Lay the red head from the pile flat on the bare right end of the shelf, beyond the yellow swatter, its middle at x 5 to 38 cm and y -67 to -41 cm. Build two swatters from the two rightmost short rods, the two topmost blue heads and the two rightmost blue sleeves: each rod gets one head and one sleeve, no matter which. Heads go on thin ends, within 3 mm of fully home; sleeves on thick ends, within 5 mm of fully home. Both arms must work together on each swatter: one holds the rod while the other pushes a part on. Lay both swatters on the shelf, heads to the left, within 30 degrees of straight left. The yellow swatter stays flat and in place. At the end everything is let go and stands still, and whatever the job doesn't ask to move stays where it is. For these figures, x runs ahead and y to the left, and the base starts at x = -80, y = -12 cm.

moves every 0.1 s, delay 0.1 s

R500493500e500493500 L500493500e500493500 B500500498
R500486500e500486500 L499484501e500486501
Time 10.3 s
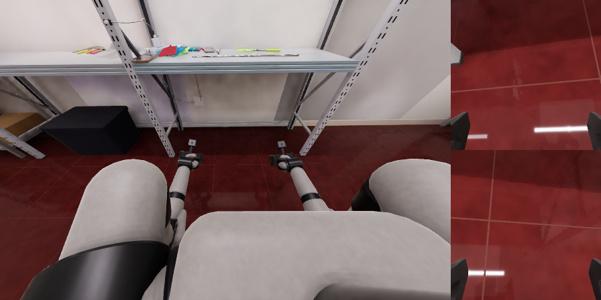C546 R587655386513566574598479501089e577602269 L447653387487564575598521499090e458601269

R500480500e500481500 L498478501e500480501
R500477500e500479500 L499477501e500478501
R500477500e500478500 L499477501e500477501
R501478500e500478500 L499477500e500477500
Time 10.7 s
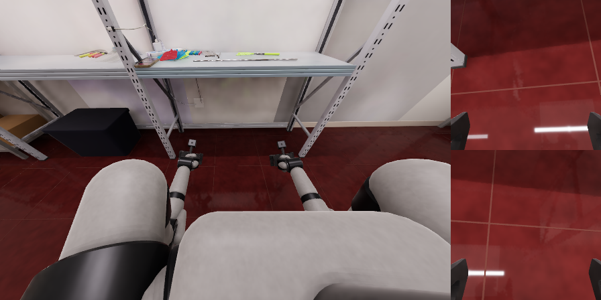C546 R585655384513566574598479501089e575602267 L445652385487564575598521499090e456601267

R501478500e500478500 L500476501e500478500
R501477500e500478500 L500477501e500478501
R501477500e500478500 L499477501e500477500
R501478500e500478500 L499476500e500477500
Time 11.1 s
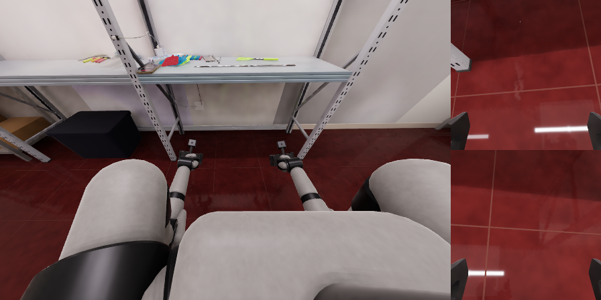C546 R587655384513566574598479501089e576602267 L447653386487564575598521499090e457602268

R501478500e500478500 L499476500e500478500
R500477500e500478500 L499477501e500477501
R500477500e500478500 L499477501e500477501
R500477500e500478500 L499477501e500477500
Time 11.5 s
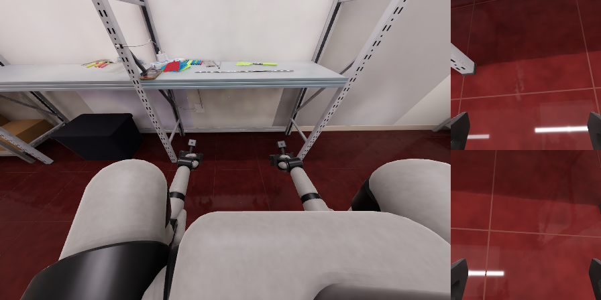C546 R586655384513566574598479501089e575602267 L445652386487564575598521499090e456601268

R500477500e500478500 L500477501e500478500
R500477500e500478500 L500477500e500478500
R501478500e500478500 L499477500e500478500
R501478500e500478500 L499477501e500477500
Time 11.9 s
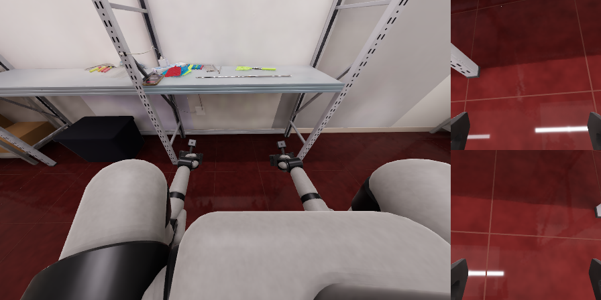C546 R588654383512566574598479503089e580601266 L448652383486564575598521501090e461601265

R501478500e500478500 L499477501e500477501
R501478500e500478500 L499476501e500477500
R501477500e500478500 L499476501e500478500
R500477500e500478500 L500476501e500478500
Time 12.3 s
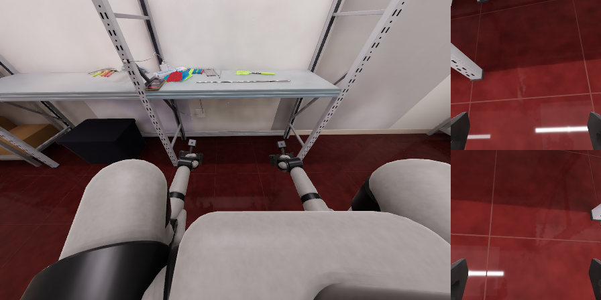C546 R585653384514566574598479500089e573600267 L444651387488564575598521498090e454600269

R501477500e500478500 L500478500e500478500
R501478500e500478500 L500478500e500477500
R501478500e500478500 L500477500e500477500
R501477500e500478500 L499476501e500477500
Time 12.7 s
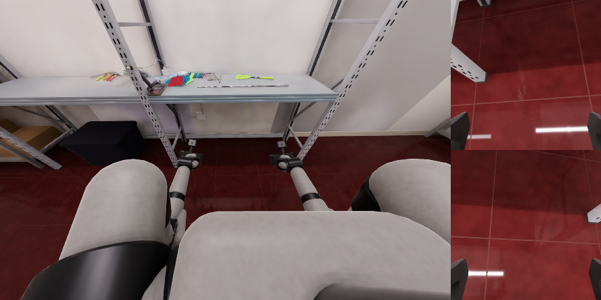C547 R586658381513566574598479501089e576605263 L446655382487564575598521499090e457604264

R500477500e500478500 L499477500e500477500
R501477500e500478500 L500477500e500478500
R501477500e500478500 L500478500e500478500
R501477500e500478500 L500478500e500477501
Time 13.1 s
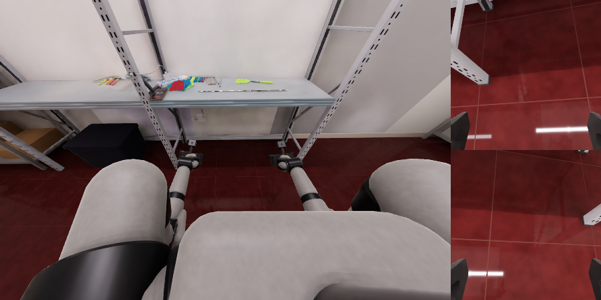C546 R587654379513566574598479501089e576601262 L446652381487564575598521499090e457601263

R501477500e500478500 L500477501e500477501
R501477500e500478500 L499476501e500477501
R501478500e500478500 L499477501e500478500
R501478500e500478500 L500478500e500478500
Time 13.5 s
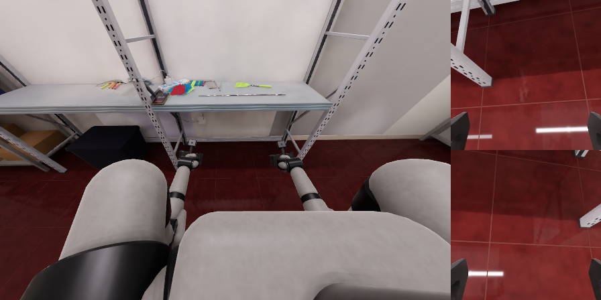C546 R586654384513566574598479501089e576601267 L446651385487564575598521499090e457600267

R500478500e500478500 L500477500e500478500
R500478500e500478500 L499477501e500478500
R500477500e500478500 L499477500e500477500
R500477500e500478500 L501477500e500477500
